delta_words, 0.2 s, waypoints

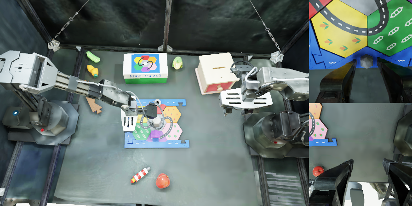R 283 656 258, 0 100 0, 100 0 -1, 50. L -100 867 302, 0 100 0, 1 0 -100, 34. Camera 890, 1 91 41, 100 -1 0

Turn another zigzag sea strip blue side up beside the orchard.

R right 0 tipaway 0 open 1 L up 6 tipaway 0 open 1
